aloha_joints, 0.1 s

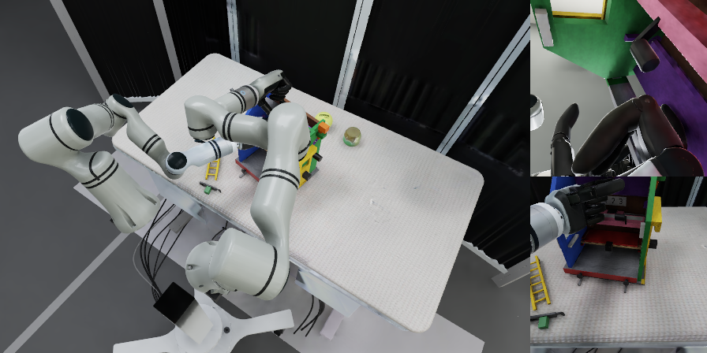R joints 109 -97 48 -83 25 99 -128, 457 9 278, 13 -36 -92, 94 34 0, 20, tips -15 98 108, -32 117 133, -29 87 77, -41 86 60, -60 81 54. L joints -43 -107 -23 -100 50 68 -34, 426 -6 228, 27 -79 55, 96 17 -22, 96, tips 24 71 132, 41 154 140, 36 84 80, 48 85 63, 64 81 53. Camera -136 -338 976, 46 31 -83, 57 -82 0
[-0.751, -1.861, -0.397, -1.740, 0.870, 1.187, -0.600, 0.94, 0.024, 0.071, 0.132, 0.041, 0.154, 0.140, 0.036, 0.084, 0.080, 0.048, 0.085, 0.063, 0.064, 0.081, 0.053, 1.894, -1.689, 0.846, -1.446, 0.440, 1.734, -2.240, 0.19, -0.015, 0.098, 0.108, -0.032, 0.117, 0.133, -0.029, 0.087, 0.077, -0.041, 0.086, 0.060, -0.060, 0.081, 0.054]

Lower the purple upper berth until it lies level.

[-0.752, -1.861, -0.398, -1.735, 0.869, 1.183, -0.603, 1.00, 0.024, 0.072, 0.132, 0.041, 0.154, 0.140, 0.036, 0.084, 0.080, 0.048, 0.085, 0.063, 0.064, 0.081, 0.053, 1.894, -1.689, 0.846, -1.446, 0.440, 1.734, -2.240, 0.00, -0.015, 0.098, 0.108, -0.032, 0.117, 0.133, -0.029, 0.087, 0.077, -0.041, 0.086, 0.060, -0.060, 0.081, 0.054]
